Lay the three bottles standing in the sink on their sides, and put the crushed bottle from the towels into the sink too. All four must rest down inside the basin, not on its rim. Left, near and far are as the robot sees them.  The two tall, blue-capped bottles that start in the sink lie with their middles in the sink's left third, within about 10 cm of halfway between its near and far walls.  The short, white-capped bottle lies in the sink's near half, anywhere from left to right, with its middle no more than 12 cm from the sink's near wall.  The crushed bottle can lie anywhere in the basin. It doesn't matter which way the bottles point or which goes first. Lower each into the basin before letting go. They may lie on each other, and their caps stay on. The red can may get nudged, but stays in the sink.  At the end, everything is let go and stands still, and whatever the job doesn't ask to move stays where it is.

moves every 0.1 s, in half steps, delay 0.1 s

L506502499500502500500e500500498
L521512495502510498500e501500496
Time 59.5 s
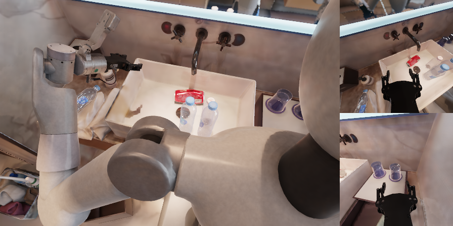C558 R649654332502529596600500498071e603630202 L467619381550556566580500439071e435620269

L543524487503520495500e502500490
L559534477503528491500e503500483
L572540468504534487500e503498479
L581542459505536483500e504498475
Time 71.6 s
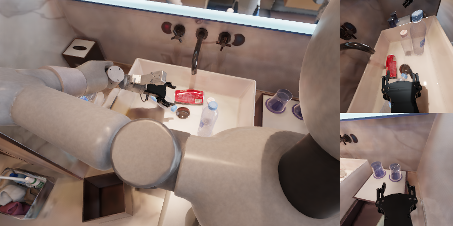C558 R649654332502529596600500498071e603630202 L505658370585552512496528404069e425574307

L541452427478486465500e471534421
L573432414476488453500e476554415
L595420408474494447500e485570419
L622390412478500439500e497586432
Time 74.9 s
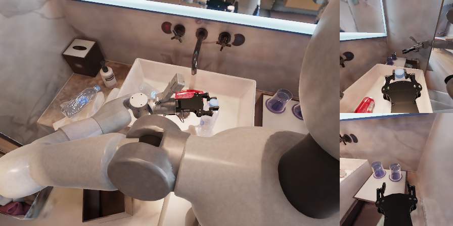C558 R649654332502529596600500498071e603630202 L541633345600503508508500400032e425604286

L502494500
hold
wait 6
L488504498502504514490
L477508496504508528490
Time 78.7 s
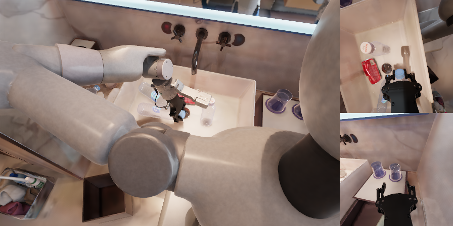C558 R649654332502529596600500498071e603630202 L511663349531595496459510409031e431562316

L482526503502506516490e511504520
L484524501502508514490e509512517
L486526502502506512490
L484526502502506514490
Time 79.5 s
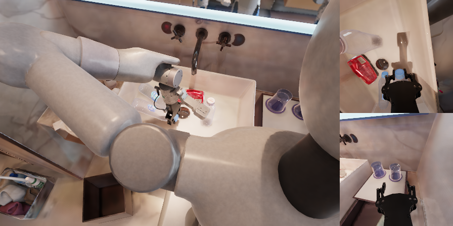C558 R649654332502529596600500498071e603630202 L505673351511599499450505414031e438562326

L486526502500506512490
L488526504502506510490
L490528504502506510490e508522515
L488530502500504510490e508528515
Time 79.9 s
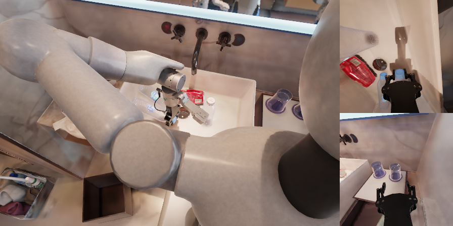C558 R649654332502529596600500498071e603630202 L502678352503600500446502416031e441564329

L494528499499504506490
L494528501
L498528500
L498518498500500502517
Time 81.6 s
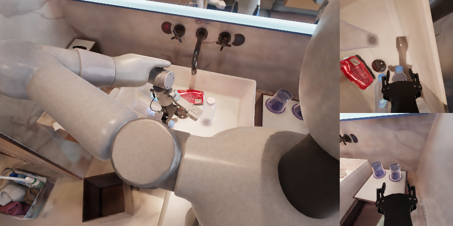C558 R649654332502529596600500498071e603630202 L502676351522597492449504414070e432569320

L499470506488486465500
L499470506489486467500
L499470506489488467500
L499470506489488467500
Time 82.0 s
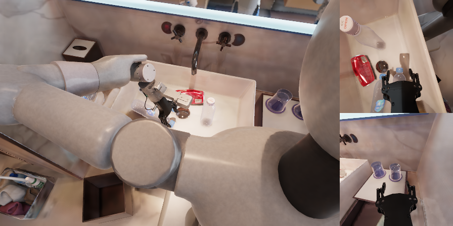C558 R649654332502529596600500498071e603630202 L503670351547587486458508410070e426573310

L497478507492490475500
L496486503493492483500
L498492500496496490500
hold
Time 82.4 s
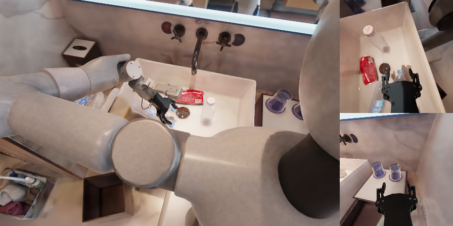C558 R649654332502529596600500498071e603630202 L503666351559579485464509407070e425574306

hold
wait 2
L498498500e500500498
L494494503499494496500e496502488
L493488507498486490500e490506475
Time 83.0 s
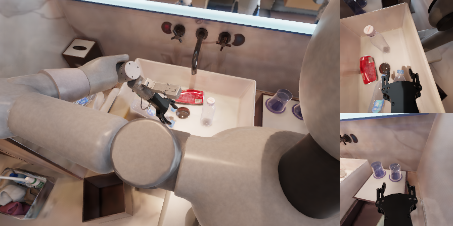C558 R649654332502529596600500498071e603630202 L503666351560578485465509407070e424575305

L493484509498480486500e488512465
L500480510497476480500e488518459
L512476510496474472500e489528455
L522476509493474469500e491540455
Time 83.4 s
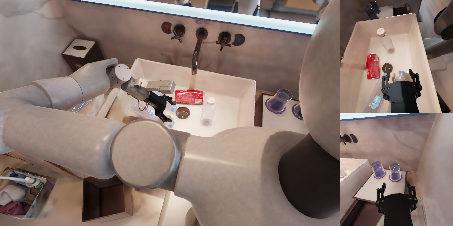C558 R649654332502529596600500498071e603630202 L503662353571570493481510402070e422578298

L539468514494474464500e495558456
L559458517495476458500e500566464
L571456513495482456500e506568477
L578454510495488456500e512570488
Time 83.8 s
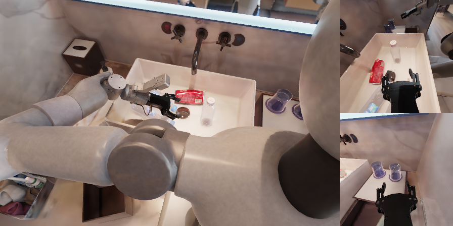C558 R649654332502529596600500498071e603630202 L513655355589545505503506400070e422590290

L580450510495492458500e518566497
L576452508496496464500e519560507
L568456506497498470500e520548511
L553464502498500476500e516536512
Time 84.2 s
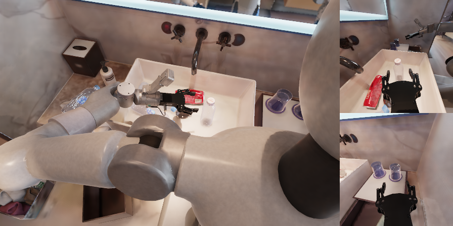C558 R649654332502529596600500498071e603630202 L527647356597522508508502400070e424601289

L534478499498502486500e511522508
L514490502e505510505
L502496502
hold
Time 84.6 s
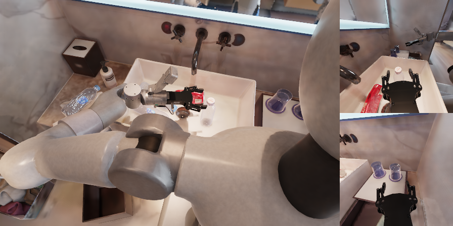C558 R649654332502529596600500498071e603630202 L533643356599514507507500400070e427606291

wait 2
L510508500500500500491
L521516503500500500491
L525518504500500500494
L519512505
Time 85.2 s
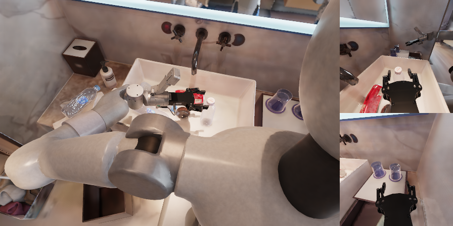C558 R649654332502529596600500498071e603630202 L536645356599514507507500400062e428609291

L517510503502500500492
L519512503500500500492
L519512503500500500495
L515510504
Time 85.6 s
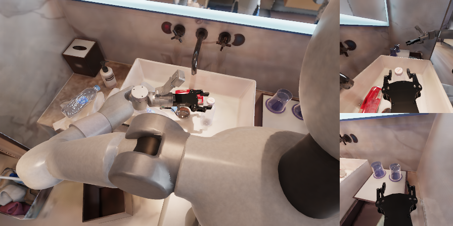C558 R649654332502529596600500498071e603630202 L539648357599514507507500400055e430613292

L512510502500500500495
L512510502500500500495
L512508502
L510506502
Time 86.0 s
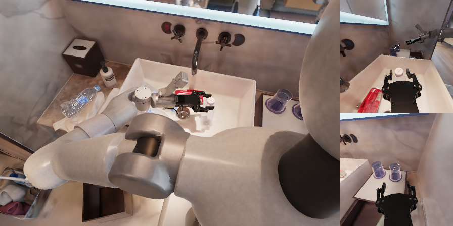C558 R649654332502529596600500498071e603630202 L541649357599514507507500400051e432615292

L504504501500500500460
L502502502500500500460
L502500502500500500462
L502500500500500500471
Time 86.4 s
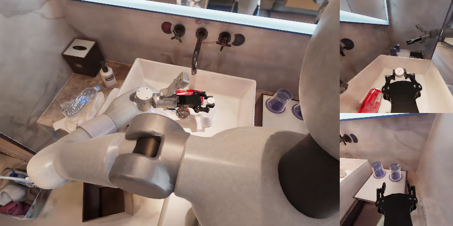C558 R649654332502529596600500498071e603630202 L542650358599514507507500400030e433616293

L500500500500500500471
L500500500500500500471
L500488500
L500476500
L500468500
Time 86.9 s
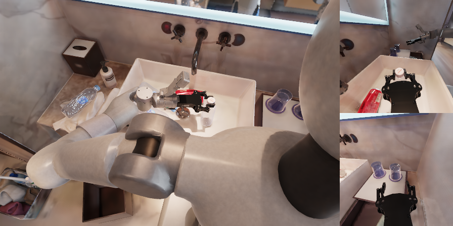C558 R649654332502529596600500498071e603630202 L542648358599514507507500400030e432615293

L500470500
L500484500
L500496500
hold
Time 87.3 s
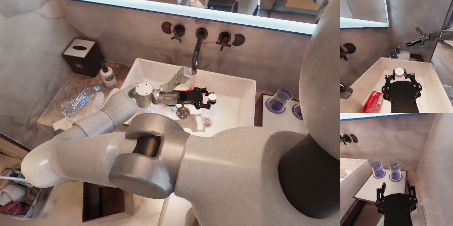C558 R649654332502529596600500498071e603630202 L542644358599514507507500400030e430612293

hold
L503498493501500516490
L508496489499502533490
L510494484502504536490
L510496486504504536490
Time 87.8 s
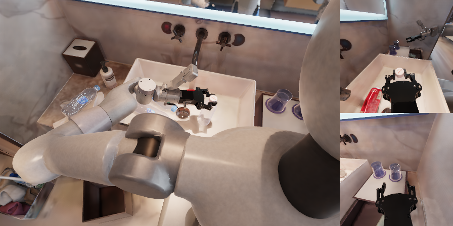C558 R649654332502529596600500498071e603630202 L543645356595529507507500400030e429609295

L510502486501504534490
L512504488501504534490
L512508488503504532490
L514508488503504530490
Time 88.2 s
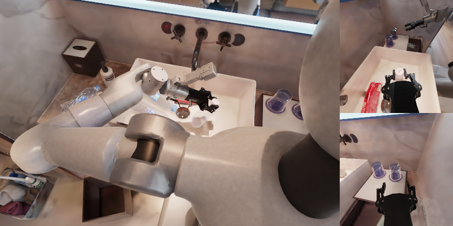C558 R649654332502529596600500498071e603630202 L545648353582556504504502400030e429606301

L512512488502502528490
L515512490502502526490
L513518490500504526490
L515518490502504524490
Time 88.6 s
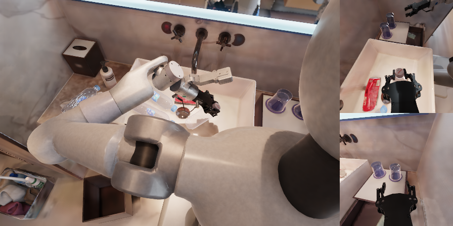C558 R649654332502529596600500498071e603630202 L546652350568573503503502400030e434609308

L513516490501504522490
L512518488499504522490
L511520492502504524490
L511520492501504522490
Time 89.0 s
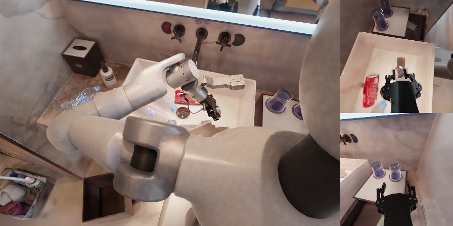C558 R649654332502529596600500498071e603630202 L547657348554584502500503400030e441611317

L511520492501502522490
L511522490500502524490
L513520490500504524490e531398592
L499522504504504528490e541384591
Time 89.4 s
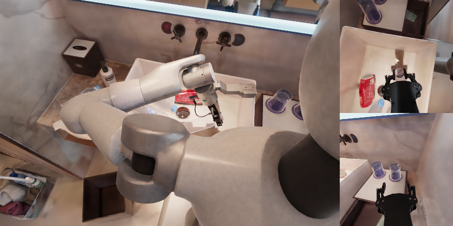C558 R649654332502529596600500498071e603630202 L550663344540592500499500400030e449605329

L499522506506504527490
L503520506506504525490
L504522499504504524490e569434552
L504524499504504524490
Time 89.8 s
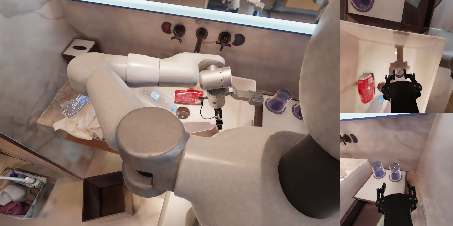C558 R649654332502529596600500498071e603630202 L550667343524597500497501400030e458589342

L506522499503504522490
L506522497501502518490
L504524497501502518490
L503526495501502518490e570468519
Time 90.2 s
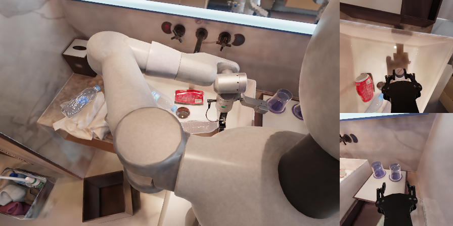C558 R649654332502529596600500498071e603630202 L551672342509600500495501400030e471582348

L504524497503502518490e567472516
L504524501502502516490
L504526497500502512490
L503528493500500512490e553484504
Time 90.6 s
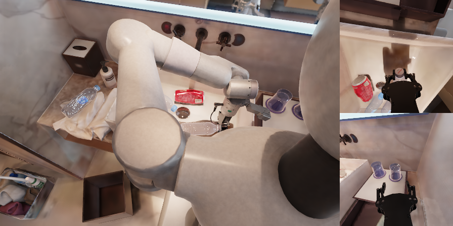C558 R649654332502529596600500498071e603630202 L552678341497600501494500400030e485578351

L501528494500500512490e557474503
L501524506503502508490
L500526502501500506490
L500528498e536488498
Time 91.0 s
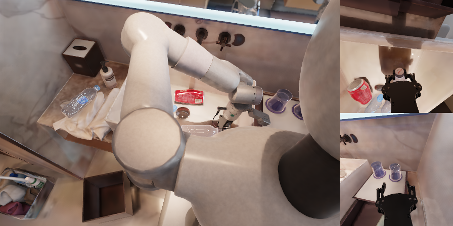C558 R649654332502529596600500498071e603630202 L552683340491600501493500400030e492576352

L499518496500500502518e528482500
L497502505502502502518
L501500504500500500515
hold
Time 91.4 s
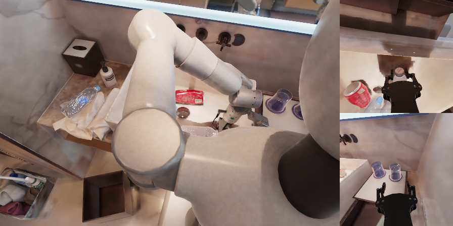C558 R649654332502529596600500498071e603630202 L552686339490599500493499400045e496575352

hold
hold
hold
L500488502502500500524
L500474502500500500524
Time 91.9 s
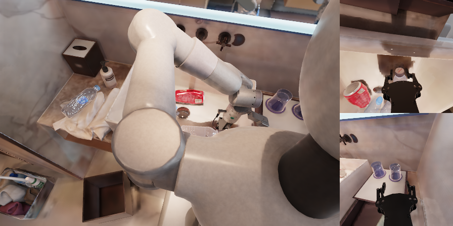C558 R649654332502529596600500498071e603630202 L552685340490599501494500400055e497573351

L500468500500500500515e514450496
L502470502e521440493
L499470504
L498470502
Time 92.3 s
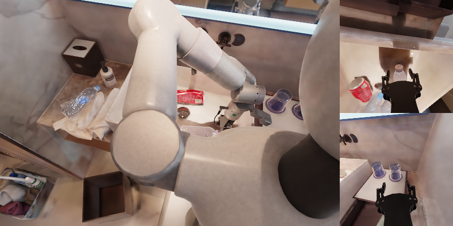C558 R649654332502529596600500498071e603630202 L553679340490599501494500400070e498565350

L498470500e511454490
L500470500e516448487
L499482504
L500494502
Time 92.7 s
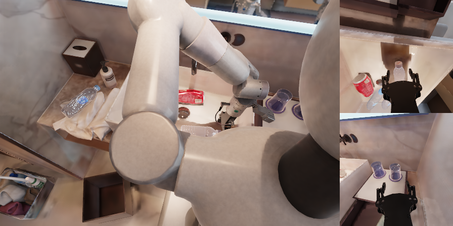C558 R649654332502529596600500498071e603630202 L553674340490599501493500400070e499558349

hold
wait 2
L488496512500496500500e488496500
L458484545500488502500e455484499
L418470582502476502500e414472493
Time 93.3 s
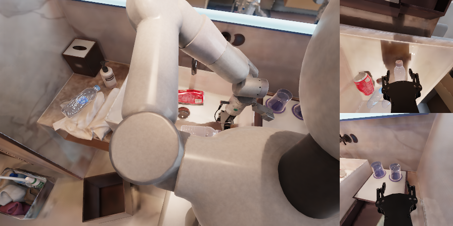C558 R649654332502529596600500498071e603630202 L549673343489599500497500400070e494556348

L386456601502466500500e382466484
L365450596499460496500e364468469
L364452576499460494500e362476457
L376460550497464492500e377488451
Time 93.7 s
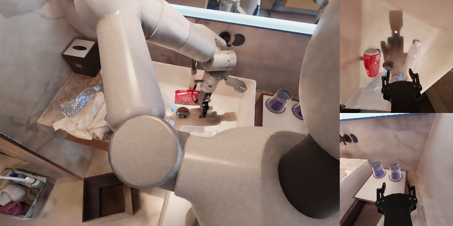C558 R649654332502529596600500498071e603630202 L527665360491600498519500402070e475551345

L405470525495470493500e404496454
L441482511497480494500e440500469
L478494503499492496500e475500486
hold
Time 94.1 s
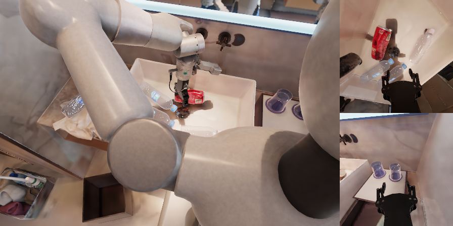C558 R649654332502529596600500498071e603630202 L511659366496600494536496407070e457550337

hold
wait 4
L500498510502498498500e496502499
L492492540504488489500e476514490
L478484578509474478500e450528477
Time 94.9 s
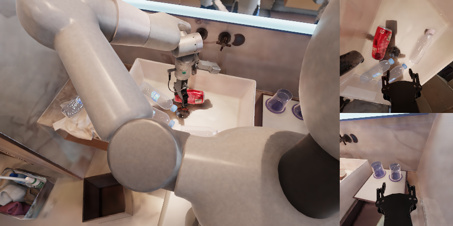C558 R649654332502529596600500498071e603630202 L510659369500600496539496408070e453552335

L450480607511462470500e430542464
L412478623515454467500e419552450
L365478622517448469500e415560436
L324484603516446471500e417562424
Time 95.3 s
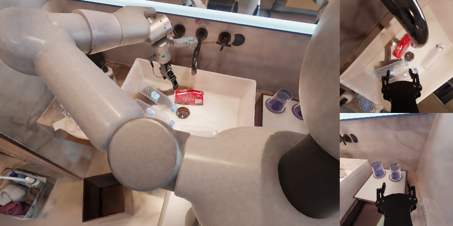C558 R649654332502529596600500498071e603630202 L493654393521597510564494423070e439560325

L293492573514446475500e428560416
L283502538511448482500e440554416
L301508507510454486500e455546422
L340512487507464491500e468534436
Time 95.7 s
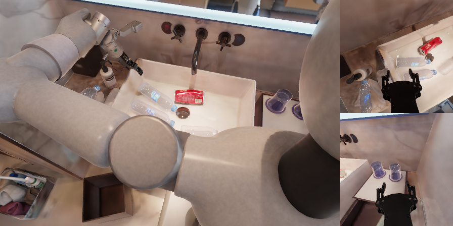C558 R649654332502529596600500498071e603630202 L451653403528592528585489449070e427571311

L401508485503478495500e484520462
L463504494500492498500e494506487
L494500499
hold
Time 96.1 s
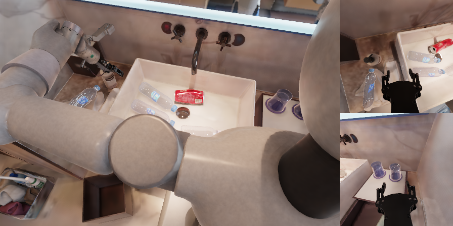C558 R649654332502529596600500498071e603630202 L439654401527591532590488457070e424574304

hold
hold
L467526497498498510500e501500504
L390586485494500537500e507500521
L310634463488506565500e516504538
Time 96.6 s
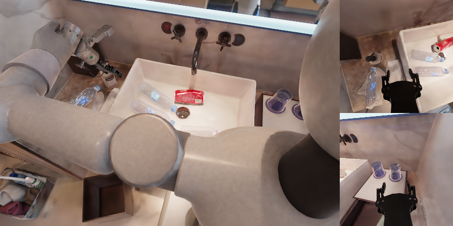C558 R649654332502529596600500498071e603630202 L433658401520593531590494457070e425574306

L272638439482516576500e522510547
L291602436479522570500e521518545
L363558453483518547500e515516530
L448524478493508519500e506508513
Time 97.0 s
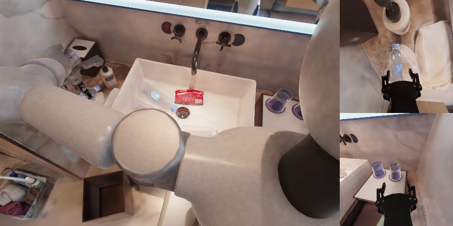C558 R649654332502529596600500498071e603630202 L389682391474594521576533444070e428576314

L489506494
hold
hold
hold
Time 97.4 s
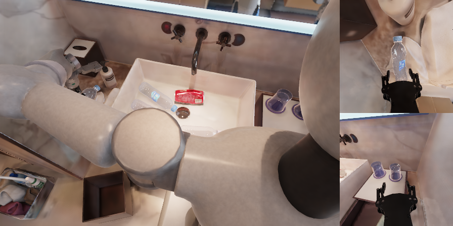C558 R649654332502529596600500498071e603630202 L387683390472594520575534443070e429577315

L498512502
L494524501
L491530497
L491526497496500503500
L492524499
